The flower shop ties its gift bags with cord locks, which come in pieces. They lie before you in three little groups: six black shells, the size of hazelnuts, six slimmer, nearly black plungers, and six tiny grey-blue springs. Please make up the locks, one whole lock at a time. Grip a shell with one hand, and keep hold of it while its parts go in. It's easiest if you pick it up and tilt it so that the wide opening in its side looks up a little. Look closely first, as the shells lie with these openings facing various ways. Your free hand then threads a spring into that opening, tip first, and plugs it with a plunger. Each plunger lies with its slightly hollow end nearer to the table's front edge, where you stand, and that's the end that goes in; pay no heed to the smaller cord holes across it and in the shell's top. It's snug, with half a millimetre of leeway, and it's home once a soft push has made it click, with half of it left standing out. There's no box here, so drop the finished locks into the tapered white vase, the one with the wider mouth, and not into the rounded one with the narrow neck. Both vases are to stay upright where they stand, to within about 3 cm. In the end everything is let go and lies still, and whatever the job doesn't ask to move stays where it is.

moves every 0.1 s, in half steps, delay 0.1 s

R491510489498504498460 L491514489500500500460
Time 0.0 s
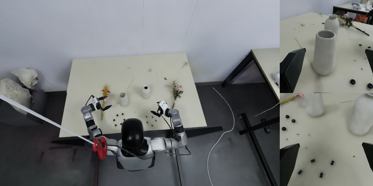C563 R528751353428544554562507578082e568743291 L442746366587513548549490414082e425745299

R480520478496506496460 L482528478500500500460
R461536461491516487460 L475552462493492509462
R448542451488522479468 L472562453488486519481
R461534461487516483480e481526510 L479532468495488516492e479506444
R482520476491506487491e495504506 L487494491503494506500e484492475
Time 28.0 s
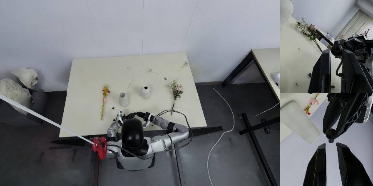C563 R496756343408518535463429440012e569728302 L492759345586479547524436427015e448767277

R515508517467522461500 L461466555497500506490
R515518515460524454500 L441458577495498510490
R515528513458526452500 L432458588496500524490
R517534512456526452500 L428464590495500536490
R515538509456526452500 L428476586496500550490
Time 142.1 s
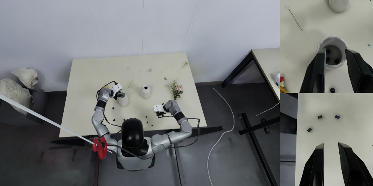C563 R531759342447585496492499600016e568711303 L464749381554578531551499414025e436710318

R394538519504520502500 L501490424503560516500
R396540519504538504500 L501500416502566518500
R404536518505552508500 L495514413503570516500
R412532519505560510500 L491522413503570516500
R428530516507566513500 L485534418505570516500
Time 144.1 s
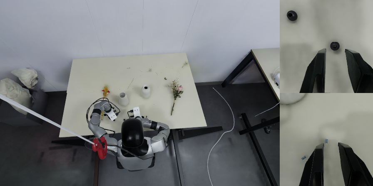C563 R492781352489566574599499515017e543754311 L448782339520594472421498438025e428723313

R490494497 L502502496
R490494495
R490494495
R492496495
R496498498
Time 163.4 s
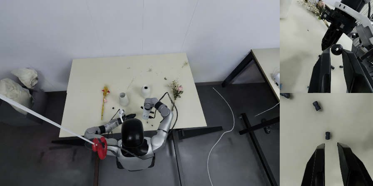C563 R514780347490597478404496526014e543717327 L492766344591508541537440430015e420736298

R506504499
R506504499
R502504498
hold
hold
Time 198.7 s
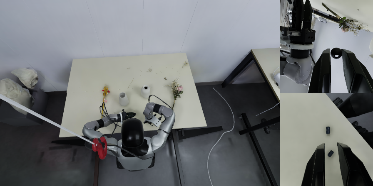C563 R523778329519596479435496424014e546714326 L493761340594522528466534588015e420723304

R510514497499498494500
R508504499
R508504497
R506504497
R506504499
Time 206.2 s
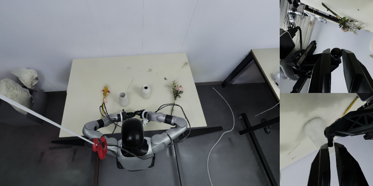C563 R492756344427559534432441456006e565718311 L493761340594522528466534588014e420723304

R502506496
R500506496
R500504496
R500504496
R500504496
R500504496
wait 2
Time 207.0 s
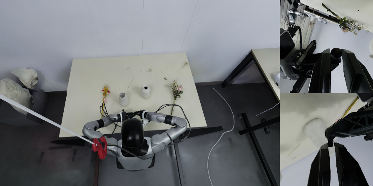C563 R492757344427559534432441457006e565718311 L493761339594522528466534588014e420723304

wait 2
R500504498
R500504496
R500504496
R500504498
R500504498
hold
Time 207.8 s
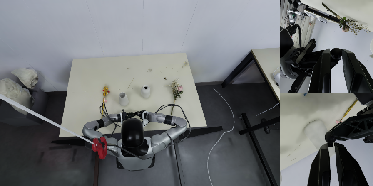C563 R492758343427559533432440457006e565719311 L493761339594522528466534588014e420724304

hold
hold
hold
R500502500500500500514
R500502500500500500506
hold
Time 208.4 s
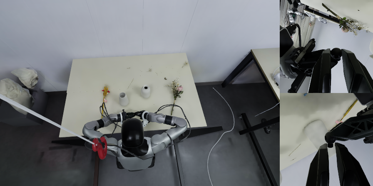C563 R492758343427559533432441457011e565719311 L493761339594522528466534588014e420724304

R498496502
R500496502
R500496502
hold
R502494504
R504490504
R507484507
R509480509
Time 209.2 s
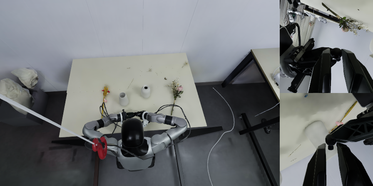C563 R493758343427560533432441456012e565718310 L493761339594521528466534588014e420723304

R515476509
R521476510498502502500
R522482506484514503500 L491486515
R516488503470524503500 L481472531
R516492501457536504500 L465452557490494497490
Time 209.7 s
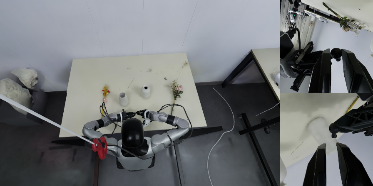C563 R496754343429562533430438464012e567715308 L492759341594522526467534588014e421722304

R520494502451542506500 L453440576483488492490
R524496504447548505500 L451442580465476485490
R524496502447548505500 L453450576450464480490
R526496502447550505500 L458458569440458475490
R528498500447548505500 L462462563436454474490
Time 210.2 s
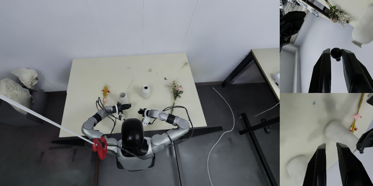C563 R500754343438573529427433512012e566713308 L483748356590522537458558569014e421716305

R530498501445548505500 L467470557432452474490
R530498501447548505500 L471472552430454472490
R532498501447550505500 L474476548430452470490
R536500501449548506500 L476478544430452470490
R540500499449548506500 L478480540430452470490
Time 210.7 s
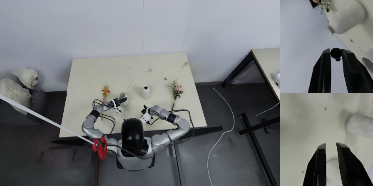C563 R507755343446582519441446560012e566712307 L476743369578532555455588514014e423713306

R540498499449546504500 L483482537430452470490
R544498498451546504500 L481488532428450470490
R546500498451546506500 L479496530426450470490e504502504
R554502497453544506500e507506487 L479502530426448472490e505502506
R559506495453544506500 L483496529428448470490
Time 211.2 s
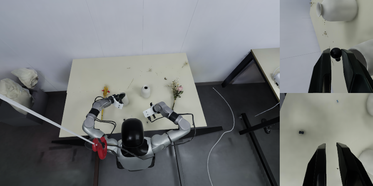C563 R517756342449586505466475591012e567711306 L471744377563550559478585452014e424711308

R560500499461538505500 L490486527431448468490
R560496501469534505500 L492492521429450468490
R556500499476526504500 L492494519429448468490
R554502497482520504500 L486496521428446470490
R544502498490512503500 L488498517428448470490
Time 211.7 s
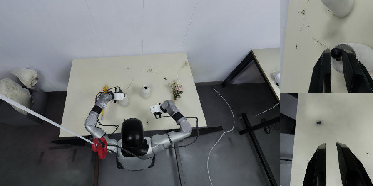C563 R530758341448585496488497599012e569711303 L467745382554568549518548414014e429710312

R538502499496506502500 L489500515430448470490
R522498502 L489498511440454473490
R512498503 L491498509448458477490
R506496505 L491502509465470483490
R504498504 L493506509479478488490
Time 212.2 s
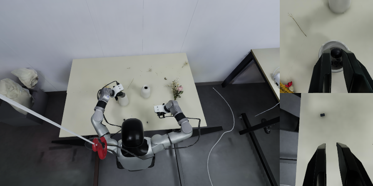C563 R534758340448585495489499599012e570711301 L466749383553578534547506412014e437709318

R504498504 L491502507493488493490
R504498504 L496500504496494498490
R502498502 L498496502
L498496504
L498496504
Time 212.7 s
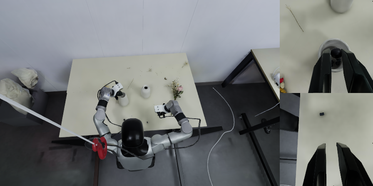C563 R535758341448585496490499600012e570711301 L465751383553578532553498416014e440710320

L498496504
L500496502
hold
hold
L500498500500500500514
L500498500500500500513
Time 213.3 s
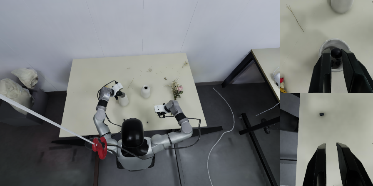C563 R535758341447585496490499600012e570711301 L465750383553578532554498416014e440710320

L500498500500500500511
hold
hold
hold
hold
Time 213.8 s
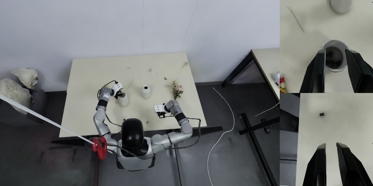C563 R535758341447585496490499600012e570711301 L465750384553578533554498416026e439709319

L501484490500500500491
L502470478500498502491
L508474434496494504494
L515488399494490503500
L533522370490488505500
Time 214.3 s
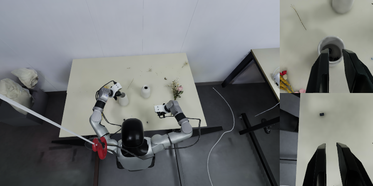C563 R535758341447585496490499600012e570711301 L462744376549579537561500421017e433706314

L552548364490492505500
L560580381492492505500
L561600399492490505500
L564610427494490503500
L563610447498490502500e506572529
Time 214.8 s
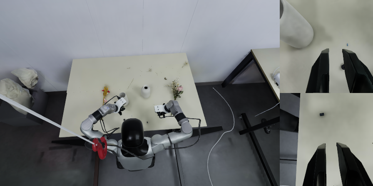C563 R535758341447585496490499600012e570711301 L470760354542584536567498426017e423708305

L549604466498490502500e511578531
L540586481500492502500
L530552501506496499500
L518546504506498499500
L504530504
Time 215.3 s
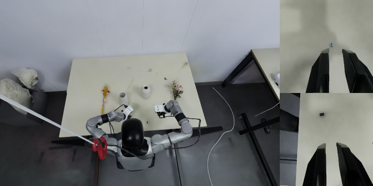C563 R535758341447585496490499600012e570711301 L480780348539585536571497430017e426721311

L500520496
L499510494
L499510490
L499510490
L499510490
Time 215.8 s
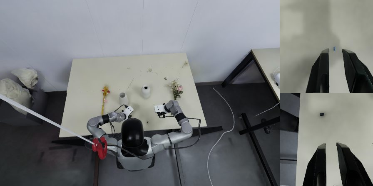C563 R535758341447585496490499600012e570711301 L480781349538584538572498430017e426723311

L499508494
L498504496
hold
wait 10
L502506500
L502512500
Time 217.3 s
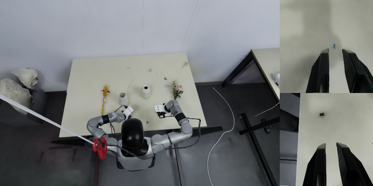C563 R535758341447585496490499600012e570711301 L480783348538585537572498430017e426724311

L502520502500498500500
L502524504
L501524506
L501522508500498500500
L501518506
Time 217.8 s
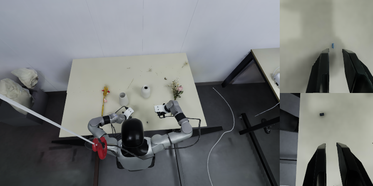C563 R535758341447585496490499600012e570711301 L480787348538585537572498431017e427726311

L502516504
L502510504e502516498
L502504504e500514498
L502498504
hold
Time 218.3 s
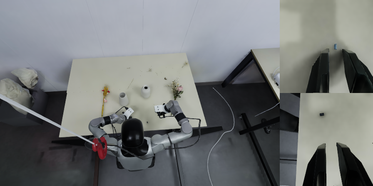C563 R535758341447585496490499600012e570711301 L480790348538585537572498431017e427729311

hold
hold
hold
L502498502
L504496504
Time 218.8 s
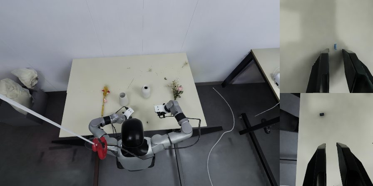C563 R535758341447585496490499600012e570711301 L480790348538585537572498431017e428729311

L504498504
hold
hold
hold
L502498500500500500483
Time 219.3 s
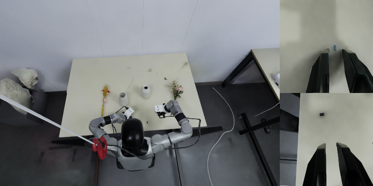C563 R535758341447585496490499600012e570711301 L481790348538585537572498431017e428729311

L502498500500500500483
L500498502500498500494
hold
hold
hold
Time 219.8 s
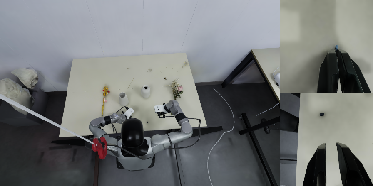C563 R535758341447585496490499600012e570711301 L481790348538585536572497431003e428729312

L506480501502504500498
L512462499502506500498
L553458495500518498498
L589464488500528496498
L600490487500530498498e563522540
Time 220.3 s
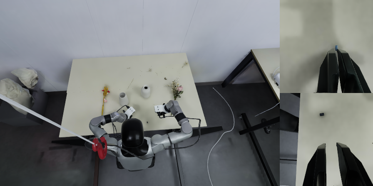C563 R535758341447585496490499600012e570711301 L489784347541585533565498424003e431728314

L587508491500524500498e562532531
L558520503502516498498
L531526509504510498498
L511522507
L506514503
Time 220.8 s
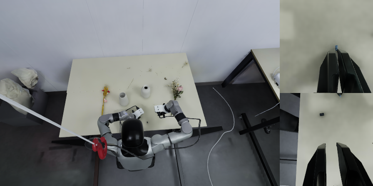C563 R535758341447585496490499600012e570711301 L501788347545585528556498417003e440732319

L500510498
L501510494
L501510494
L501508494
L501508494
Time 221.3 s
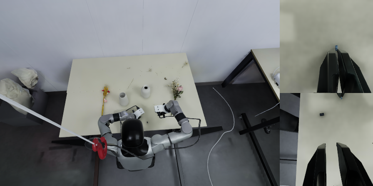C563 R535758341447585496490499600012e570711301 L501788348545584529556499417003e441733319

L501508494
L500506496
hold
hold
hold
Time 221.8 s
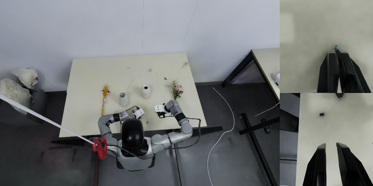C563 R535758341447585496490499600012e570711301 L501789347545585528555498417003e441733319

hold
L500500500498500500514
L500500500500500500512
L500500500500500500508
hold
hold
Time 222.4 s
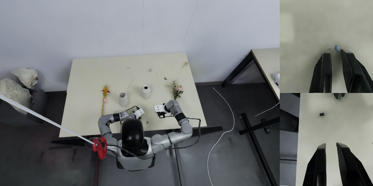C563 R535758341447585496490499600012e569711301 L501789347545585528555498417013e440732319

hold
L500492498
L500486498
R484508503 L490470497500500500517
R467516505 L480456498500500500517
R435532510500498500500 L447448489502490498510
R412544515502494498500 L425446482503480494500
R400556515503484492500 L406454476505464492500
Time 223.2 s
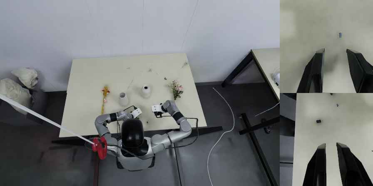C563 R525762342446584495489499599012e566715307 L490784345541586530560499420029e433729314

R402562516505478486500 L408462472507456489500e415496416
R416560515508466483500 L414472476509448489500e429500412
R432556516510460479500 L421474485513446489500
R458548516512458479500 L442482499515448491500
R477540512512458481500 L456492502513450491500
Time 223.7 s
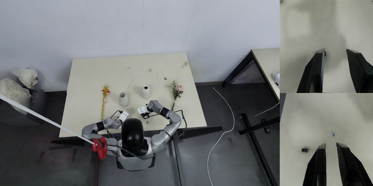C563 R505775344457589485463498593012e555723320 L468781338528584547586499449029e418728299

R493534509509468485500 L479502508511460491500
R497528508507476489500 L485508513510468495500
R499516506505488492500 L497504514508484497500
R500506504504494496500 L497500508504492500500
L494500503
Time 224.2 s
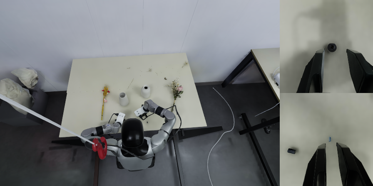C563 R504780345466592483451498587012e549725324 L465782339522580556594497466029e417730295

L496502500
hold
hold
hold
hold
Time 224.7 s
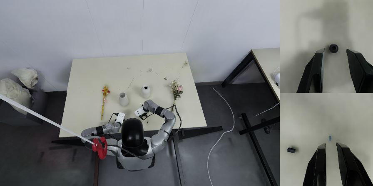C563 R504780345466593483450498587012e549725324 L465782339521580556594498467029e417730295

hold
hold
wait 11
R500506500 L500506500
R500510500 L500510502
R500518500 L502518504
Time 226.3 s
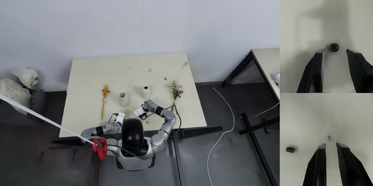C563 R503780345466593484449497586012e549726324 L465783339520580556595498468029e417731295

R500526498 L502524504
R502528498 L502528502
R502526498 L502526502
R504522498 L504522502
R504520498 L504518502
